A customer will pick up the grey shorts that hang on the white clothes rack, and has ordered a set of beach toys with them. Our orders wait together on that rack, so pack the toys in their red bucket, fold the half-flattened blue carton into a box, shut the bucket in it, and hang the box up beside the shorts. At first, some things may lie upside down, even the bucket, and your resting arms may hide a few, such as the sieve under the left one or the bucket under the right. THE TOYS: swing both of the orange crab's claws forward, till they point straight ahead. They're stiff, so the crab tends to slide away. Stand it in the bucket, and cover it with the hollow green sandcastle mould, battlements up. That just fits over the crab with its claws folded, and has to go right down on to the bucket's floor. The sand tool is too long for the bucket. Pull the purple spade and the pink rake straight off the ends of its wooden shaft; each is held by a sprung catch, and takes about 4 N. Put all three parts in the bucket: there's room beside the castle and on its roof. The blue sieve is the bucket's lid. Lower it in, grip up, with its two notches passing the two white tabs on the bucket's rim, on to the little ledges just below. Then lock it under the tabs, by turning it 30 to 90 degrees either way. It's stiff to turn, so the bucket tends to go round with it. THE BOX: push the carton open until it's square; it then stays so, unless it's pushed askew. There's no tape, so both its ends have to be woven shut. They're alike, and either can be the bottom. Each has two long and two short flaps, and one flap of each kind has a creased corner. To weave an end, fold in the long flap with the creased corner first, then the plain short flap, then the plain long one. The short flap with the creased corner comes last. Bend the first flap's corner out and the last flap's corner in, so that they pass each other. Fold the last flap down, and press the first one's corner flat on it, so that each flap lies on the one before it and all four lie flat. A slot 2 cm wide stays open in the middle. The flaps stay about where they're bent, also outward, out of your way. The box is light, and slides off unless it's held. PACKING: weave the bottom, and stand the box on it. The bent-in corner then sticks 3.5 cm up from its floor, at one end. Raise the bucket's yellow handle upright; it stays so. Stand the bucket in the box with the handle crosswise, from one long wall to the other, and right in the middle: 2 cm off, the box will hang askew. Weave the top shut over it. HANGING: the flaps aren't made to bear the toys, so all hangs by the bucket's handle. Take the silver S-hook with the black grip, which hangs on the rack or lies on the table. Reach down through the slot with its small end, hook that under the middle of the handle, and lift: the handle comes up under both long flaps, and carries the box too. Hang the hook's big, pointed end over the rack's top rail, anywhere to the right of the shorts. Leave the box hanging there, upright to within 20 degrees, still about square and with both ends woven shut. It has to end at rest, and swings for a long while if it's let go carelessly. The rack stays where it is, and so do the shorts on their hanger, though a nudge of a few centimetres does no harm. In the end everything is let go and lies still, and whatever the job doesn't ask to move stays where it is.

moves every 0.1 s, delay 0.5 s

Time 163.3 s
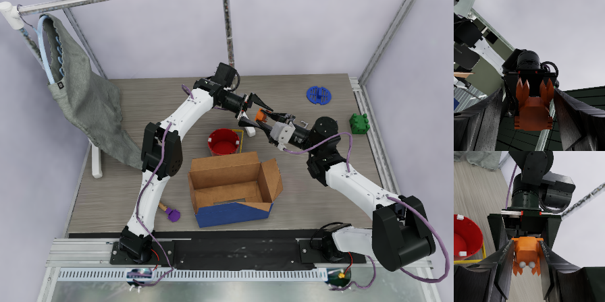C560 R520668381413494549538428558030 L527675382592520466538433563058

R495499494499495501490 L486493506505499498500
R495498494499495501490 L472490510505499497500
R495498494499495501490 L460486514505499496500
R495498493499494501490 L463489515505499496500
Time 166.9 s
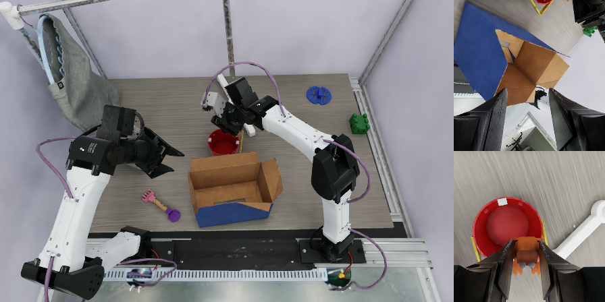C560 R492701394444575534533482593030 L459668342539580545554440559047

R492490490496498505490 L462538503501482527500
R491490492497498505490 L468542510502483523500
R490489492497498505490 L472539515503485518500
R490489492497498505490 L481536516501491514500
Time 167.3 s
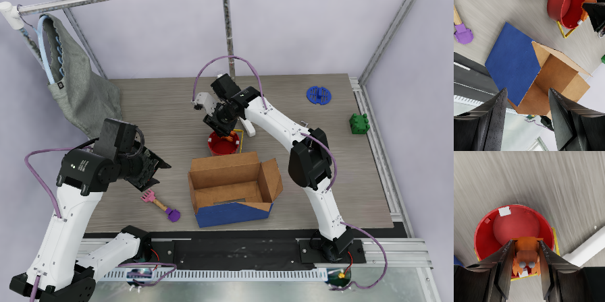C560 R488709395453585523535495593030 L449671334515586549557452566047

R490489492497498505490 L489535516500498511500
R490489492497498506490 L493539514496502510500
R490489493497498506490 L494532512497503509500
R490489493498498506490 L494533512496502508500
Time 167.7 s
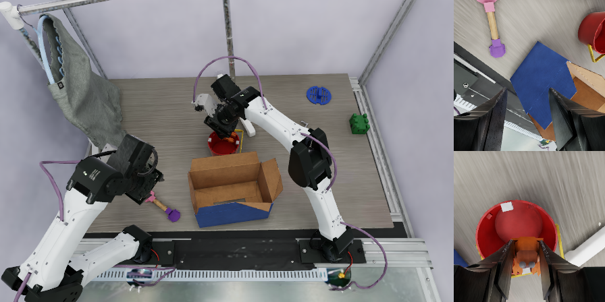C560 R489710394454586521535496594030 L442685330491590543557469576047

R490489493498498506490 L494536512495502508500
R490489493498498505490 L493541511494501509500
R490490493498498505490 L493533511496501509500
R490489493498498505490 L493527512498501508500
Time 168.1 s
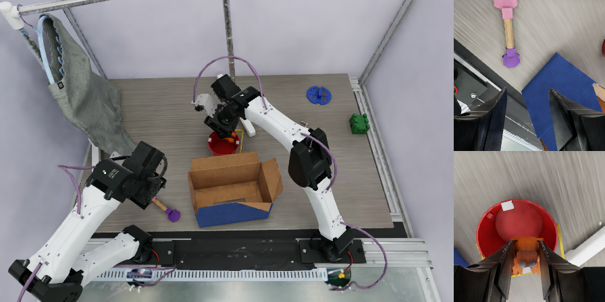C560 R489710394454586521535496594030 L441697330486592537558478578047

R490489493498498505490 L491522513499501508500
R490489493498498506490 L490521511499500508500
R490489494498498506490 L489520510499500509500
R490489494498498506490 L489517509499500508500
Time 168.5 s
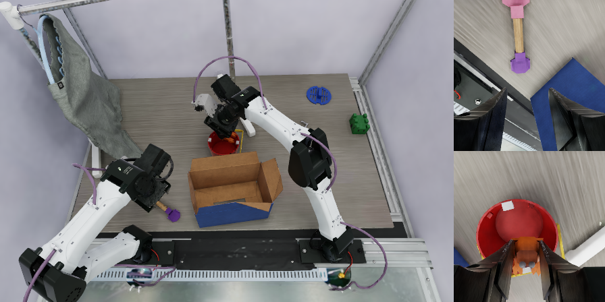C560 R489710394454586521535496594030 L441707330484595528559486579047

R490489494498498506490 L488515508500500508500
R490489494498498506490 L488513508500500508500
R490489494498498506490 L488513507500500508500
R491490494498499505490 L488513507500500508500
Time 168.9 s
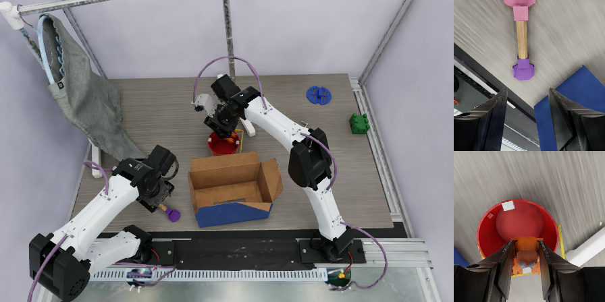C560 R489710393454586521535496594030 L442714330481596523559492580047

R493490496499499504490 L487512507500500508500
R495492497 L487508507500500508500
R497494498 L488506507501500508500
R498495498 L488504506501501507500
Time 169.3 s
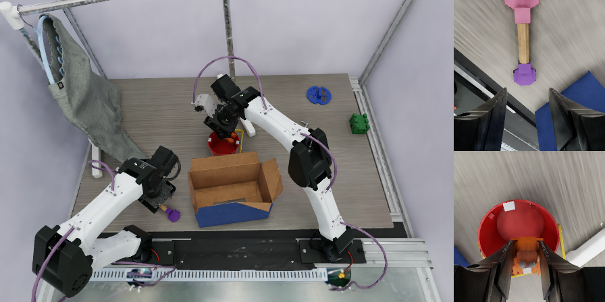C560 R489709393453586520534497594030 L442718331480596520559496581047

R499495499 L488503506502501507500
R499495499 L488503505502501507500
R499495499 L488503505502501507500
R499495499 L488503505502501507500
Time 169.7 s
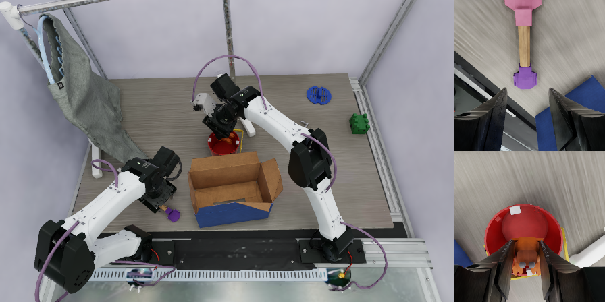C560 R487708392451585518534499594030 L441720331479596518558498581047

R499495499 L487503505502501507500
R499496499 L487503505502501507500
R499496499 L487503505502501507500
R500497499 L487503505502501507500
R500497499 L487502505502501507500
R500498498 L488502504502501507500
R500498498 L490501504502501507500
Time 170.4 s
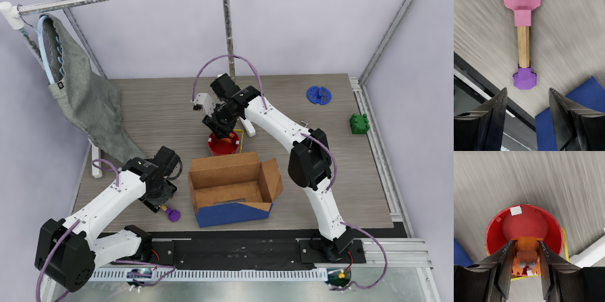C560 R487708392450585518534499594030 L442720331479596518558498581047

R500498498 L491501504502501506500
R500498499 L491500504502500506500
R500498499 L491500504501500506500
R500498499 L492500504501500506500
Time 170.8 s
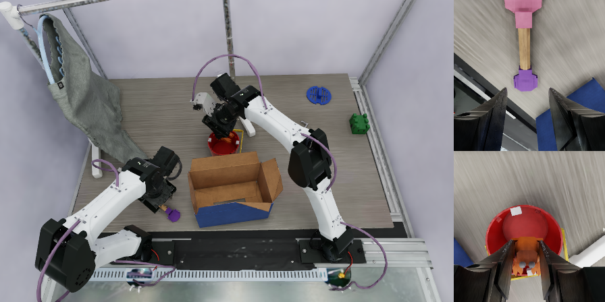C560 R487708392450585519534499594030 L441721331478596518559498581047

R500498499 L492500504501500506500
R500498499 L492500504502500506500
R500498499 L492500504502500505500
R500498499 L492499504502500505500
R500498499 L492499504502500505500
R500498499 L492499504502500505500
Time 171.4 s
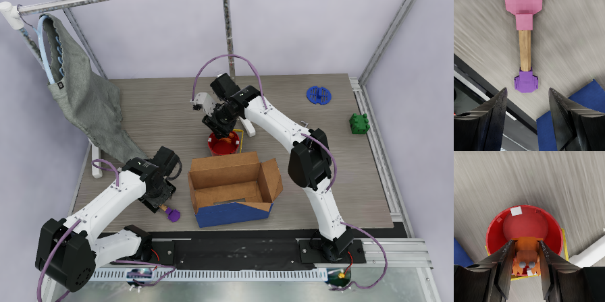C560 R487708392450585518534499594030 L441721331478596518559499581047

R500498499 L492499504502500505500
R498507500500501501490 L492499504502500505500
R496516502501503501490 L493500503502500505500
R495524502 L494500503501500504500
R496530502 L497500502
R497530504 L498500501
R499529507503501501490
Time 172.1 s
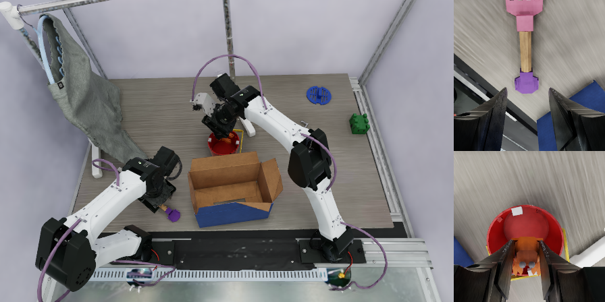C560 R487708392450585518534500594030 L440721332477595518559499581047

R499525508503500501490
R499521507503500501490
R499519507503500501490
R501522506
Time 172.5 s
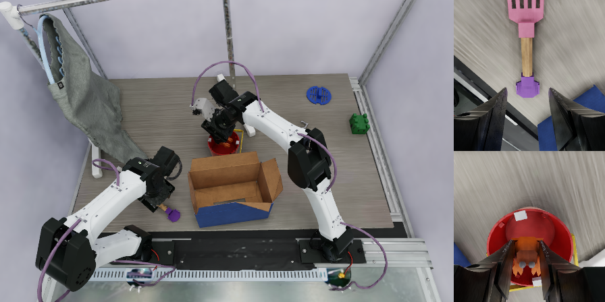C560 R486714391450585517535502594030 L439721332474594519559500581047

R502524504
R502524504
R502526504
R502526503
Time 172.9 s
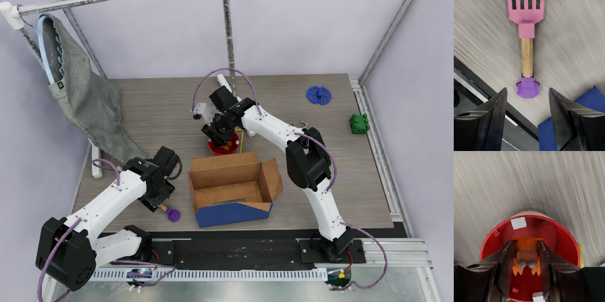C560 R485720391449584518535501594030 L439721332473594519559500581047

R503524503
R503525503
R503526502
R503528502
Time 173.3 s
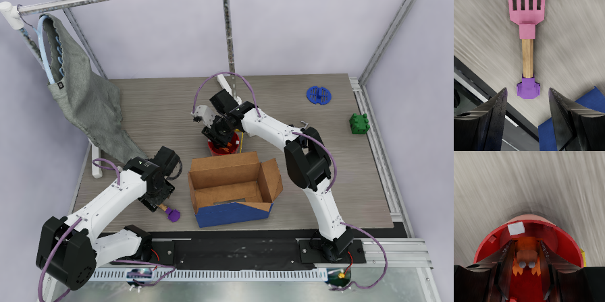C560 R485723391449584519535500594030 L438721332473594519559501581047

R504527501
R505524500499500497490
R506521499498500496490
R506521499498500496490
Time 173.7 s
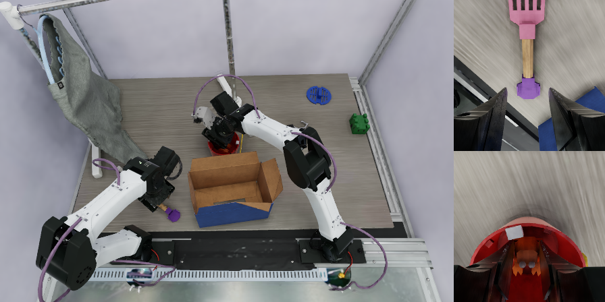C560 R484725392448583520535500594030 L438721332473594519559501581047

R507521499498500496490
R506521499498500496490
R506522499498500496490
R506521499498500496490
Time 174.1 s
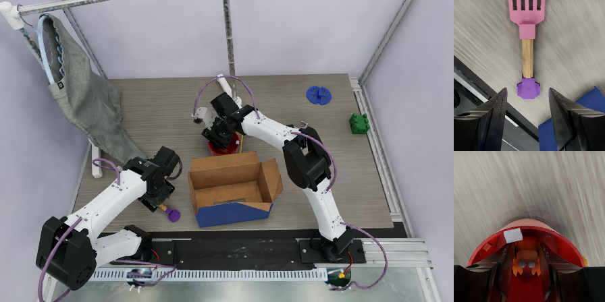C560 R484726392447582521535499594030 L438721332473594519559501581047

R506521499498500496490
R506522499498500496490
R506522499498500496490
R506521499498500496490
R506521499498500496490
R506521499498500496490
R507521499498500496490
R506521499498500496490
R506521499498500496490
R506521499498500496490
R506521499498500496490
R506521499498500496490
R506519499498500497490
R505513499
R503505501
R501500503
R502500503
R502500503501500500515
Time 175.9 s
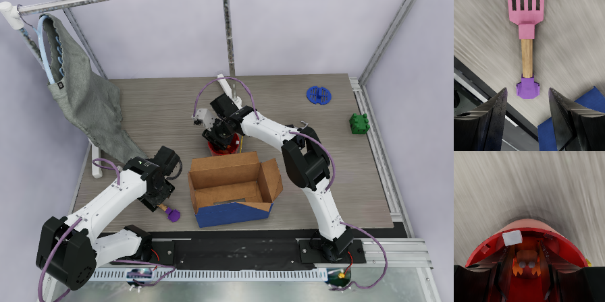C560 R484728392448584519535500594030 L438721332473594519559500581047

R502500503501500500515
R501500503501500500514
R501500503
R501500502
R501500503
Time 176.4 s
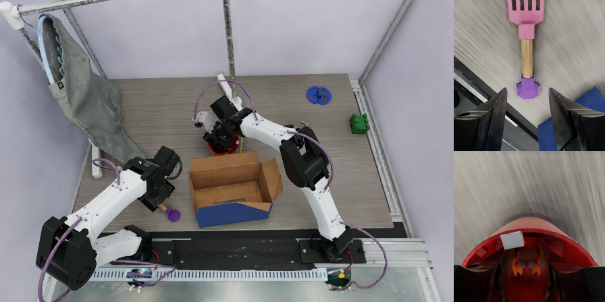C560 R485731391450585518535501594030 L438721332473594519559500581047

R501500502
R501500503
R501500503
R502487502
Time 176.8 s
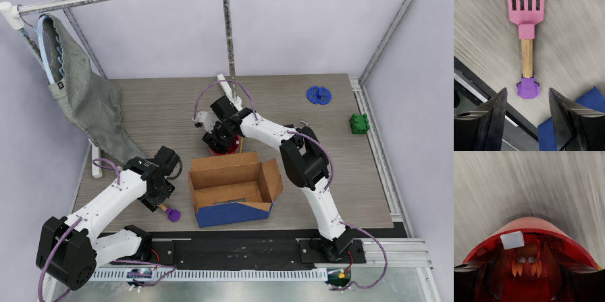C560 R485731391450585518535501594044 L438721332473594519559500581047

R503474501
R503463500
R502452501
R501444502
R502441501502500501500
R502439501
R502438501503500501500
R504454500
R506472497
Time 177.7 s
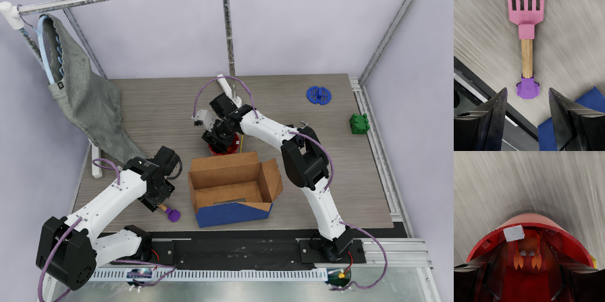C560 R485727390451586516535502594044 L438721332473594519559500581047

R508487496
R506489497
R504488500
R503487501
